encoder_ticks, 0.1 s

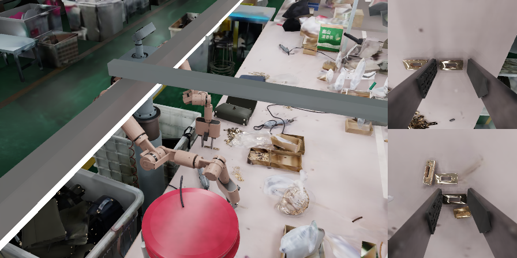R joints -39 76 86 -44 25 86 -56, 641 -350 24, 19 21 -96, 75 -66 0, 38. L joints -120 -108 155 -83 -22 111 16, 373 71 15, -1 1 -100, -100 -4 1, 50. Camera 872 -1534 1286, -28 78 -56, 94 34 0
1608,2911,3030,1549,2332,3028,1411,38,682,821,3811,1101,1803,3312,2226,50

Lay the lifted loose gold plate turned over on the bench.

1601,2910,3029,1513,2338,3059,1433,32,672,814,3804,1096,1797,3320,2224,50
